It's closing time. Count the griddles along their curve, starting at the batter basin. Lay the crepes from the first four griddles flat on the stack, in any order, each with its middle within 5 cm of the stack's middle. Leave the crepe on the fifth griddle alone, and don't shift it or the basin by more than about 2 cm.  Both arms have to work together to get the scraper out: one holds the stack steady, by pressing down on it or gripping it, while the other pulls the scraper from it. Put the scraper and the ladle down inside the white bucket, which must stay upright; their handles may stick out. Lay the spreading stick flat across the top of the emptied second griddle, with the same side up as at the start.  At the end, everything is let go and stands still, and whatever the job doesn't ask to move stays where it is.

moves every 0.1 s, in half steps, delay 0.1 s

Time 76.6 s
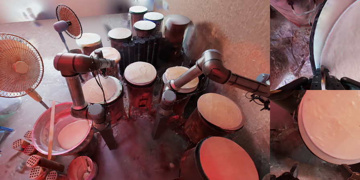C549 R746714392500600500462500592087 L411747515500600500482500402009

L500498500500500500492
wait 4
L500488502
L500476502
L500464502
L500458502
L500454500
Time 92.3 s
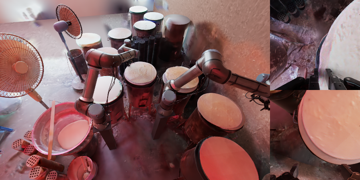C549 R746714392500600500462500592087 L479745561499600500581500441010

L500500500500500500490
L500500500500500500491
L500500500500500500491
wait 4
L500488500
L500476500
L500464500
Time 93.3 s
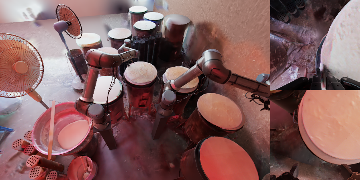C549 R746714392500600500462500592087 L479745561499600500581500441009

L500454498
L500446500
L500446500
L500458500
L500470500
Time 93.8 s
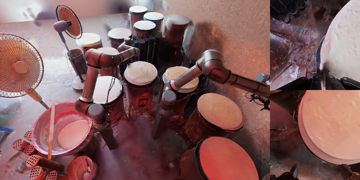C549 R746714392500600500462500592087 L479740561499600500581500441009

L500482500
L500488500
L500492500
L500496500
hold
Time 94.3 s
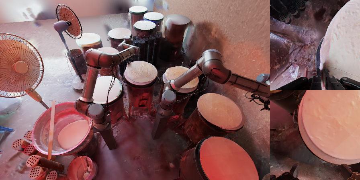C549 R746714392500600500462500592087 L479737561499600500581500441009

hold
hold
hold
hold
hold
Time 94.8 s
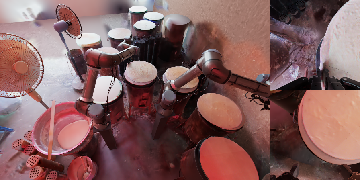C549 R746714392500600500462500592087 L479736561500600500581500441009

hold
L482488512504502503492
L437448546517506510492
L369388591531514522492
L290310633549520539492
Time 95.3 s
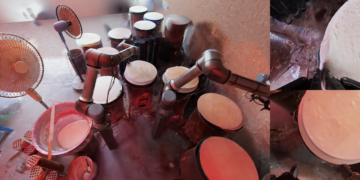C549 R746714392500600500462500592087 L476735562498600502580503441009

L315328614542516534492
L357366584533512527492
L321328585536512535492
L270276588542512548492
L300304574535510543492
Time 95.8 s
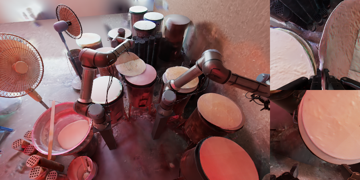C549 R746714392500600500462500592087 L448709579481595525572530437009

L346346552526506534492
L329326539525504538492
L318314530525502542492
L348342520519502535492
L369362513516500530492
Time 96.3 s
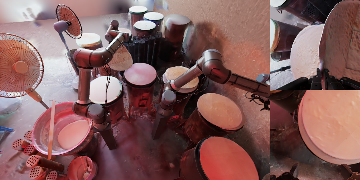C549 R746714392500600500462500592087 L423685587465586538562552441008

L415408505511500520492
L447442501507500511492
L472466500505500507492
L486480500
L492488501
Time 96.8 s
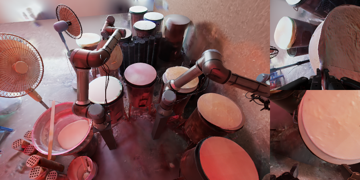C549 R746714392500600500462500592087 L410672588456579543556561444009

L496492499
L498496500
hold
hold
hold
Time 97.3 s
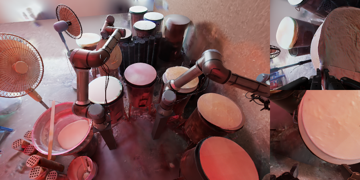C549 R746714392500600500462500592087 L409671588456578544556562445009

hold
L494510513
L477538551502500500492
L446582602506500503492
L408638655509500507492
L367688690513500510492
L386662656511500510492
L358692656511500512492
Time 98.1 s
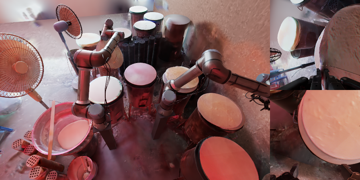C549 R746714392500600500462500592087 L400684604454576546554565447008

L392644609509500509492
L368672609509500511492
L353690601511500512492
L378656578509500511492
L378654564507500511492
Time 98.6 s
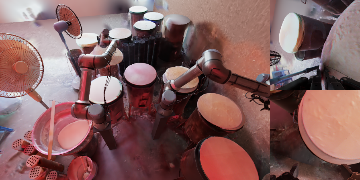C549 R746714392500600500462500592087 L378712625450570551550571451009

L403624545505500509492
L431590529503500506492
L455560518
L475534509
L487520504
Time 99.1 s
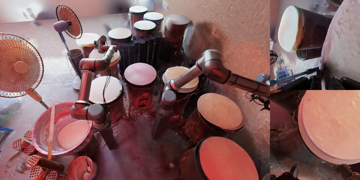C549 R746714392500600500462500592087 L367725630447567552547574452008

L494512503
L496508501
L498506502
L500504500
hold
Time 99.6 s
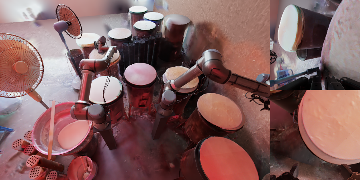C549 R746714392500600500462500592087 L366727630447567552547574453008

hold
hold
L502500500500500500518
L502500500500500500518
L502500500500500500518
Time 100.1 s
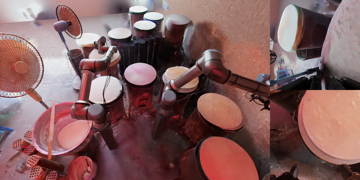C549 R746714392500600500462500592087 L366727630447567552547574453008

L500500500500500500518
L500500500500500500508
hold
hold
hold
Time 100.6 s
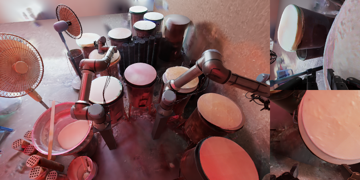C549 R746714392500600500462500592087 L366727630447567552547574453026

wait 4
L503488494500500500531
L506478489500500500531
L508468485500500500531
L509456481500500498531
L509452479500500498515
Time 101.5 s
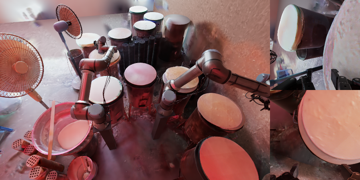C549 R746714392500600500462500592087 L367726629447567552547574452049

L509452479
L511452477
L511452479
L511452479502500500531
L511452479502500500531
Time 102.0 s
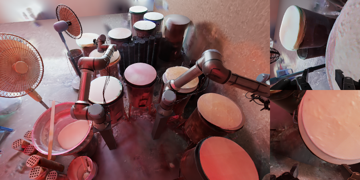C549 R746714392500600500462500592087 L368719626447567552548574452057

L511452479502500500531
L511450479502500500530
L511450477500500500515
L509450477
L509452477
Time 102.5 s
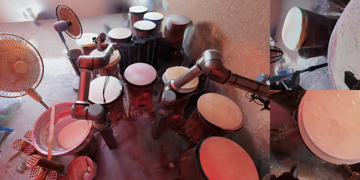C549 R746714392500600500462500592087 L370712623447567552547574453088

L509452479
L506464483
L506474489
L503482492
L503488496
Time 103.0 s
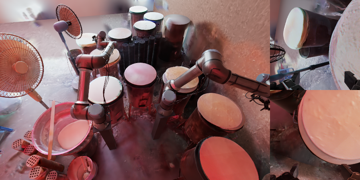C549 R746714392500600500462500592087 L371708620447567552547574452087

L500492498
L500494498
L500496500
hold
hold
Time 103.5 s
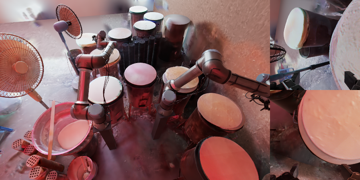C549 R746714392500600500462500592087 L371707620447567552547574452087

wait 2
L508500501
L531504506503500496500
L567510511503500490500
L613516515504500482500
L663524518503500474500
L714532517505498466500
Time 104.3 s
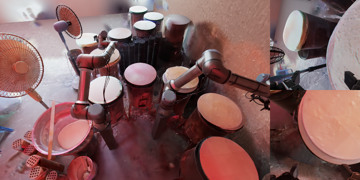C549 R746714392500600500462500592087 L378708621449568553550573453087

L759538513503498460500
L711532506502498468500
L743536497501496464500
L775540485497494459500
L724534484496494467500
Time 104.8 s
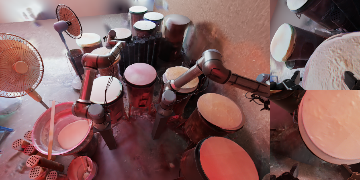C549 R746714392500600500462500592087 L411712623462575554563564455087

L765540467495492461500
L800546446492490458500
L745540452492492467500
L784544430487488462500
L710534442490492472500
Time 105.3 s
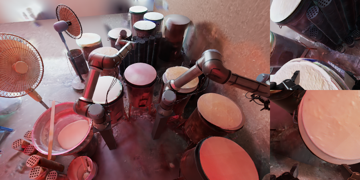C549 R746714392500600500462500592087 L451717618475583551576549457087

L754540415484488468500
L691532431487490476500
L741536402484486470500
L684530420487488478500
L733534386481484473500
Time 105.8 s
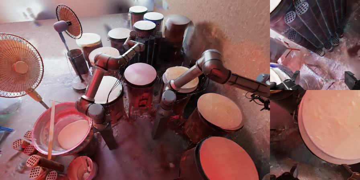C549 R746714392500600500462500592087 L486721607486589544585534459087

L678528407485488480500
L723532371479482475500
L755534335473478474500
L711530359479480479500
L731530328474476480500
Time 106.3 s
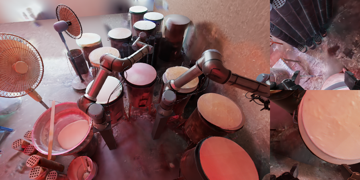C549 R746714392500600500462500592087 L518725590495594535592518464087

L667524369480482487500
L688524338476480487500
L701524309472476486500
L661522340477480489500
L670522317475476491500
